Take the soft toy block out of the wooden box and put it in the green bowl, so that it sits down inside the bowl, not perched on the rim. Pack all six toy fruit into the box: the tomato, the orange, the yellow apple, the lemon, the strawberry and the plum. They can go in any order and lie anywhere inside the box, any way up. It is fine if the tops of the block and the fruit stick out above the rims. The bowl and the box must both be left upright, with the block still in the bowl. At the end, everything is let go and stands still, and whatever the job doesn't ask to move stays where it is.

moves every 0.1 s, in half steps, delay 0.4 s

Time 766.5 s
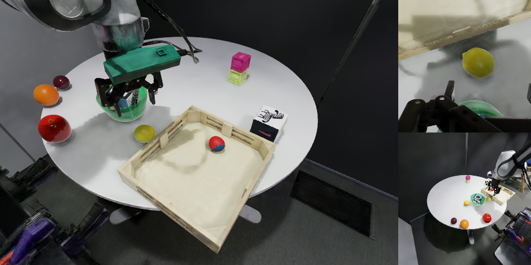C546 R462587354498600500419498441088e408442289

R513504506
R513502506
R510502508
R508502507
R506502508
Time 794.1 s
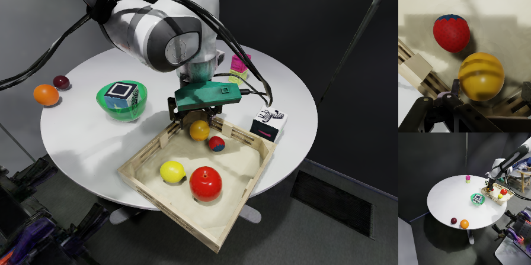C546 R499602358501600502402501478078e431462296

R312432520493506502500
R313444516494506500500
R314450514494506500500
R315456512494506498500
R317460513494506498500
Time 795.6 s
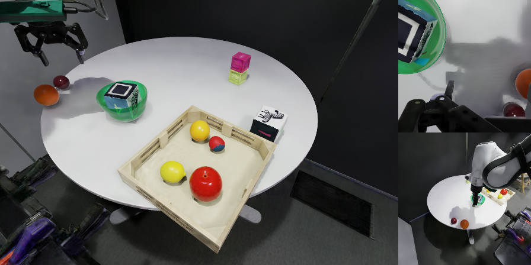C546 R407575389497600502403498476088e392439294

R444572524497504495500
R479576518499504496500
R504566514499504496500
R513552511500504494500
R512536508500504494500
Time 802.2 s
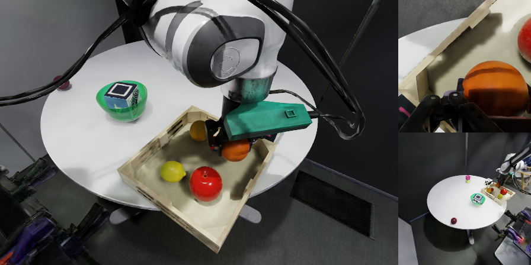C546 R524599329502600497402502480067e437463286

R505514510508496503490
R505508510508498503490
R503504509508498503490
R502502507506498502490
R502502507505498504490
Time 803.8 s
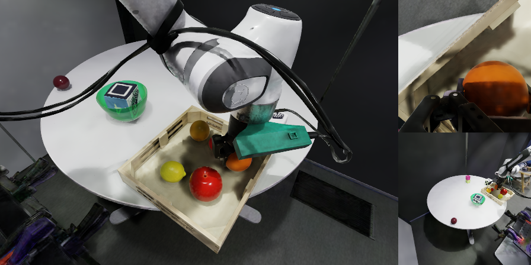C546 R527608330500600500402500478067e443472287

hold
hold
R501498498500500500520
R501498498500500500520
R491476495500500500520
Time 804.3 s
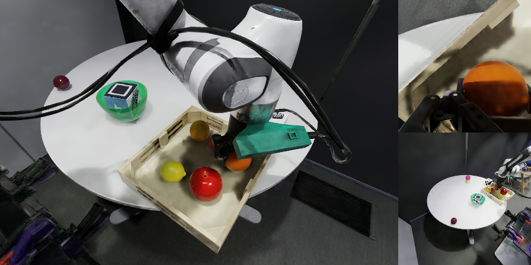C546 R527608330499600500402499478067e443472287

R480456489500500500513
R463424498
R447398508
R410388531
R379388548
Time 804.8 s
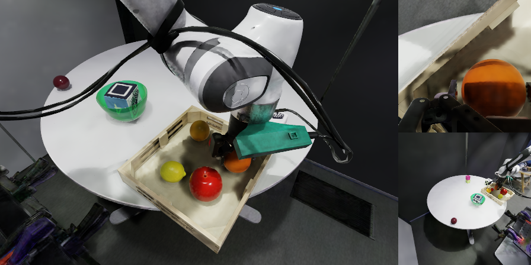C546 R527608330499600500402499478085e443471287

R348404564
R333418571496504499500
R324434572496506499500
R325444571496506499500
R326454567497506497500
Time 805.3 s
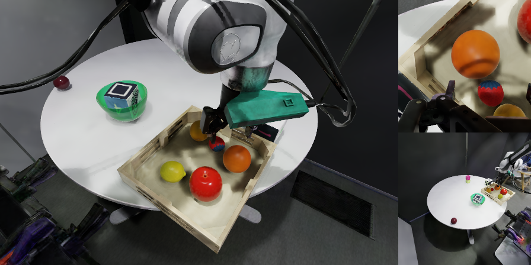C546 R519592337499600502403499476087e435461286

R327460565497506497500
R327464565497506495500
R329468566499506496500
R331472566500506494500
R335476565500508494500
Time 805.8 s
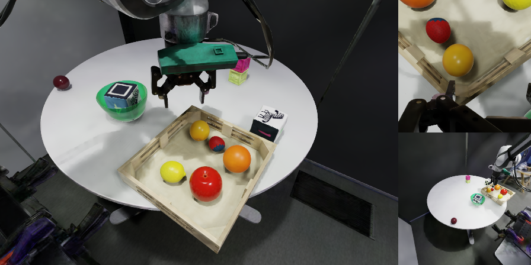C546 R490582356497600500403498475087e420449289

R339480567501508492500
R340484569501506492500
R344488571501506492500
R346492571501504492500
R350496572501504492500
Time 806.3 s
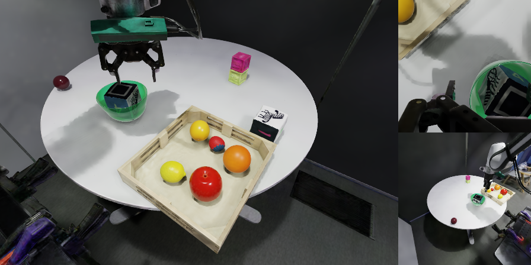C546 R458577373496600499403496476087e407444292

R353498574501504492500
R356504579501504492500
R358508586501504492500
R359520590501504492500
R357528594498504493500
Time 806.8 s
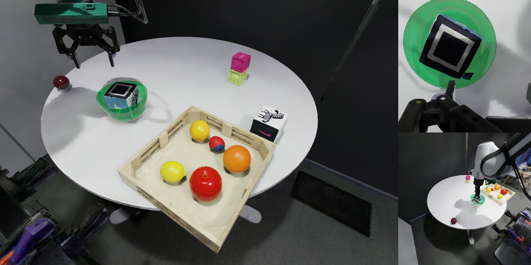C546 R425576389496600499403496476087e399443297

R361538595498506493500
R363546596498506493500
R385560586498504493500
R405570576498504493500
R448578555500504494500
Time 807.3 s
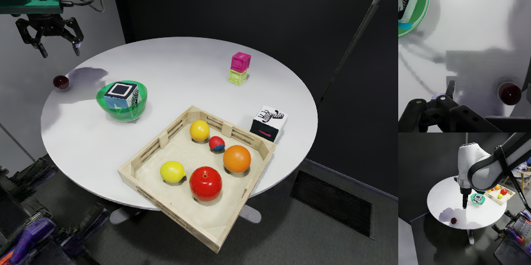C546 R395576405497600500403497476087e393446305

R482580536500504494500
R505570523501504492500
R513556519503504492500
R511542518505504491500
R507530517505504491500
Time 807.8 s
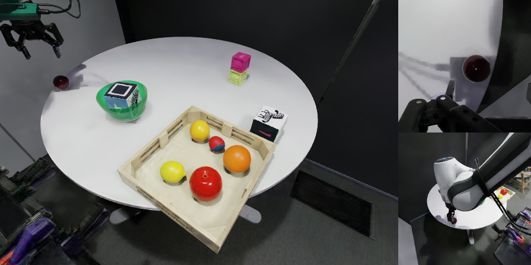C546 R372586417496600499403496477087e389456318

R504520514505502491500
R502514513505502491500
R504510512507502492500
R505510510507502492500
R507510511505502491500
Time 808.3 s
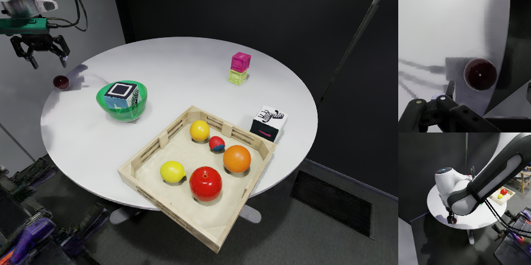C546 R373594418496600497403495478087e390461322

R506510508505502491500
R503508505504502493500
R501506504
hold
hold
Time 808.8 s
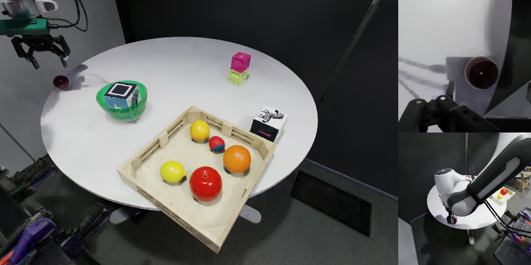C546 R373595419497600498403497478087e389462323

hold
hold
hold
hold
hold
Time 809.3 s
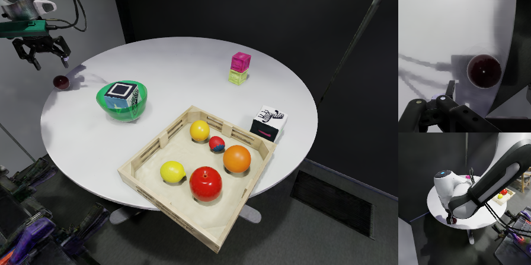C546 R373596420500600500402500478087e388462324

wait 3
R497516501
R498534506
R498564506
R498586506
R499588508
R498580512
R499558516
R498542518
R500524519501500498460
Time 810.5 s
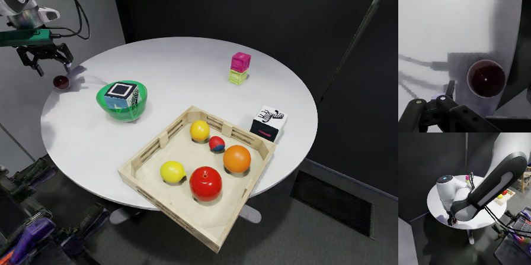C546 R374603419500600500402500478087e389465326

R501512517501500498460
R501506517501500498460
R499504515501502498460
R500504513501502498460
R501504511501500498460
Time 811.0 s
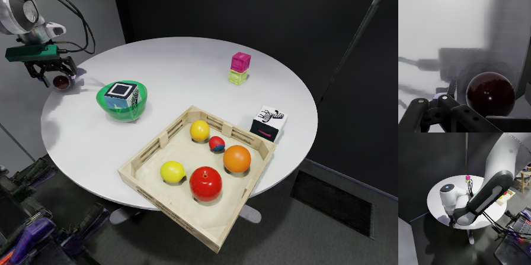C546 R373612418499600499402499478079e389471330

R502484494498500499460
R501462477498500499460
R504426474498500499460
R508388471
R535366452
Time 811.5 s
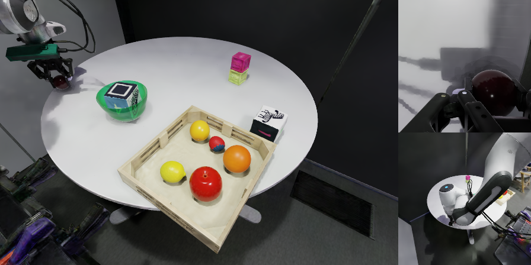C546 R373612420500600500402500478051e389471330

R559358431
R595374405494500504490
R617392387494498504490
R630414374494498504490
R634430369494498504490
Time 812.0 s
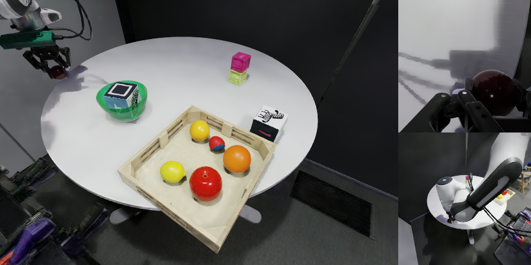C546 R376600421502600502402502478051e389465325

R629442364496496507490
R627450365496496507490
R627460365498496506490
R626466367501496504490
R627474369501496504490
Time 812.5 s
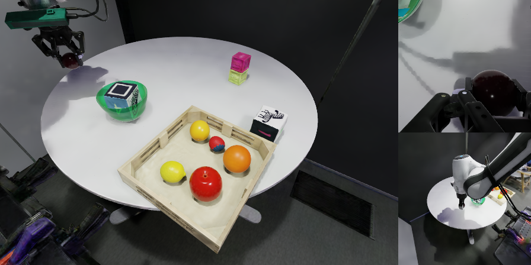C546 R401584408502600501402503480051e395451311

R629478372503496505490
R627486376503496505490
R629490378503496503490
R628498382503496503490
R624504385505496504490
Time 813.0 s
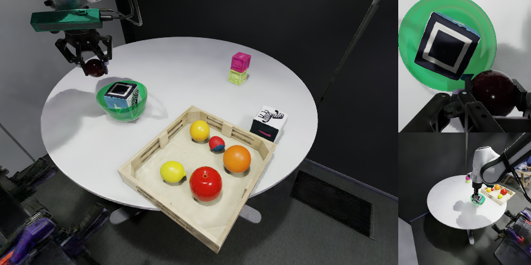C546 R429580387502600498402501480051e400444298

R623512389504496506490
R624520392504496506490
R624536398505496504490
R626550407505496504490
R620570418504496506490
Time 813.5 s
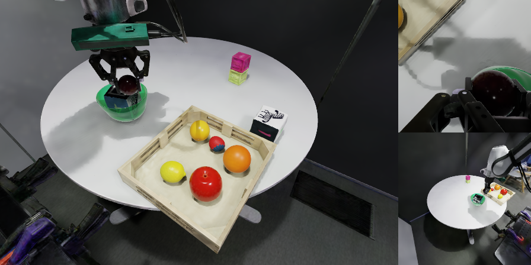C546 R458581366502600498402501480051e406442291

R619584428504496506490
R595596447504496506490
R575602464505496504490
R545594485505496504490
R523580499505496504490
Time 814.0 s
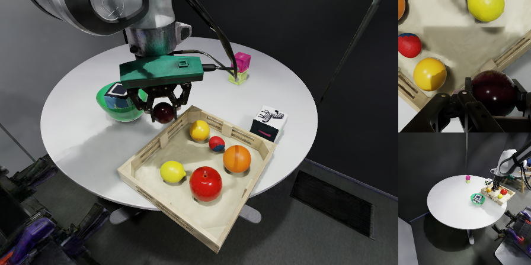C546 R483588345502600497402501480051e416446288

R513560506506496502490
R508542507504496501490
R507528504
R506518502
R506510502
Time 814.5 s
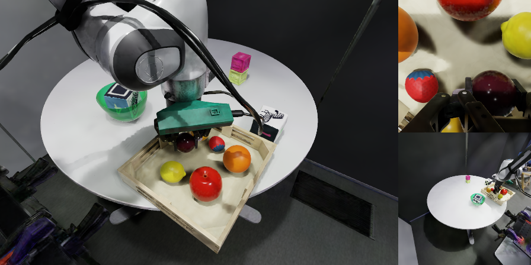C546 R494605338500600498402499480050e428456290

R504504499
hold
hold
hold
R503500499502496501520
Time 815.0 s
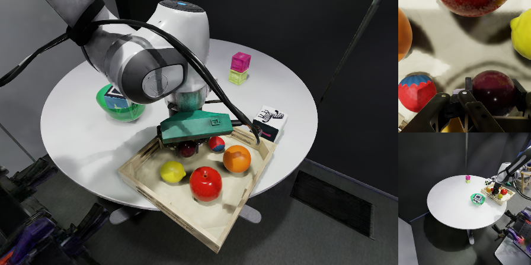C546 R495610339499600498402499480050e431460292

R501500498502496501520
R492474493502498501520
R482450485502500501514
R483396488502500501505
R481346487
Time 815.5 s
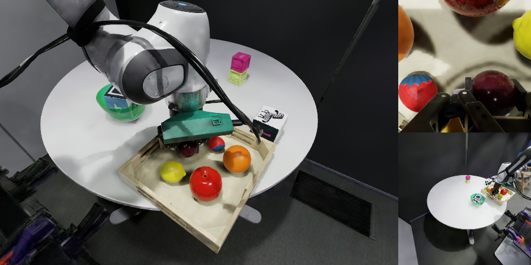C546 R495610339500600499402499479054e431460292

R480322491501502504517
R479316493501502504517
R475352494501502504515
R471392492500502506506
R467442491502502507500
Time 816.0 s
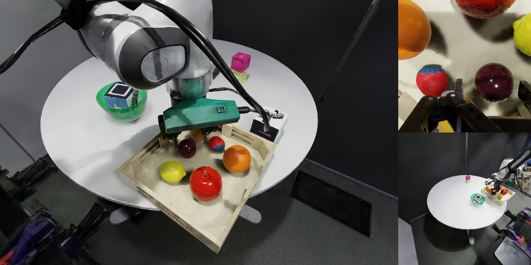C546 R498599340502600499403502478072e428455289

R466476489501502509500
R468492489501502509500
R470496490501502509500
R471494492502502507500
R472494495502502507500
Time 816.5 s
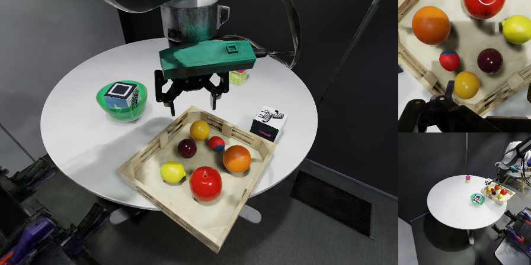C546 R499576340503600499403503478088e417445284

R477492494
R483490494
R491490495
R497494497
hold
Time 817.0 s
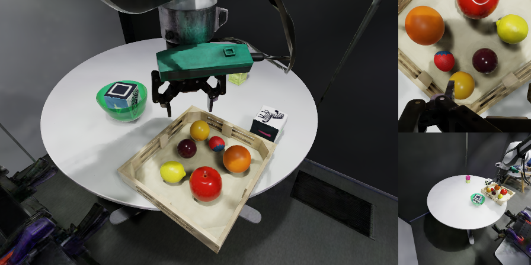C546 R497577340500600500402500478088e417444283

hold
R502504501
R502504501
R503502503
R503502503
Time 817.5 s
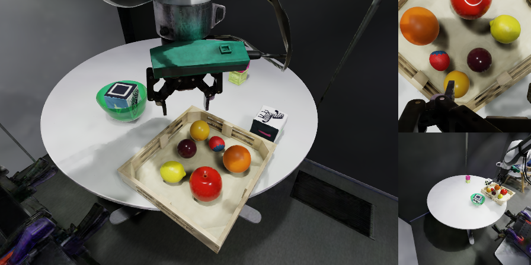C546 R495575339499600500402499478088e415443282

R503502503
R503502503
R503502503
R503502503
R503502503
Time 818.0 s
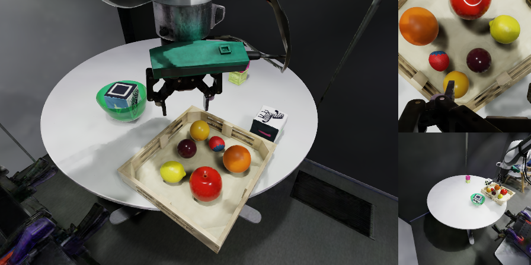C546 R495575339499600500402499478088e415443282

R503502503
R503502503
R503502503
R503502503
R503502503
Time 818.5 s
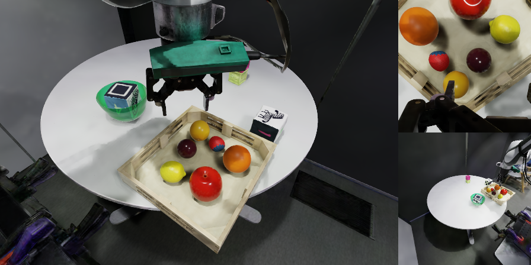C546 R495575339499600500402499478088e415443282

R503502503
R503502503
R503502503
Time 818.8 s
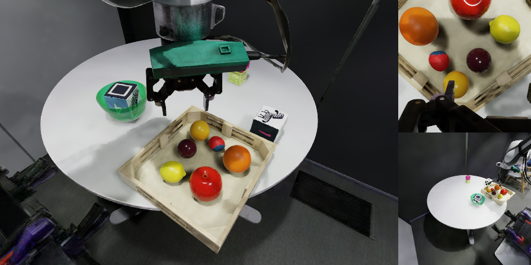C546 R495575339499600500402499478088e415443282

R504502501
done
